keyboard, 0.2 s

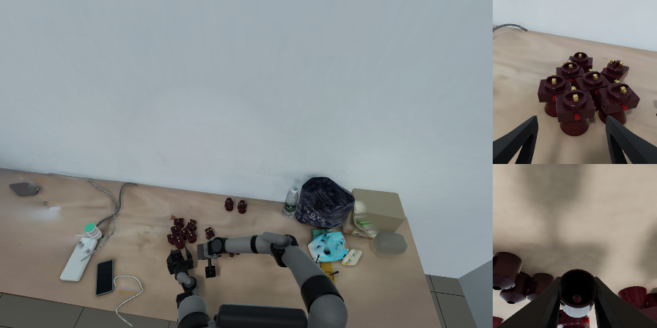R -155 1196 516, -6 94 33, -99 -1 -15, 28. L -293 1163 509, -28 20 94, 96 0 29, 59. Camera 1240, 1 74 67, 100 -1 0

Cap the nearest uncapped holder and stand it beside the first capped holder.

R> d1 w1 x28
